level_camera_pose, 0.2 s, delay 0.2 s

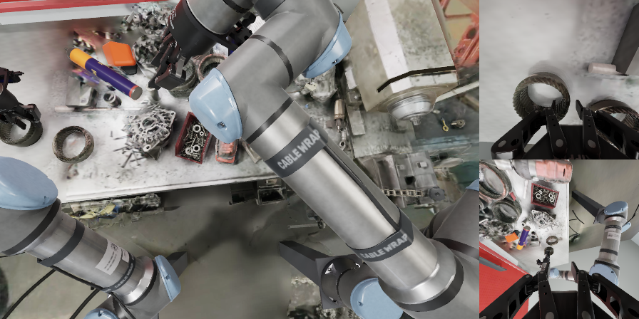R -136 439 259, -63 76 -14, 0 -18 -98, 48. L -686 866 300, 2 97 -25, 99 2 13, 48. Camera 922, 4 98 21, 100 -5 0
R466610315437576486500482402048 L328716325502597475599502513048

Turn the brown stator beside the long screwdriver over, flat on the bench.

L341701323501597476600501506048
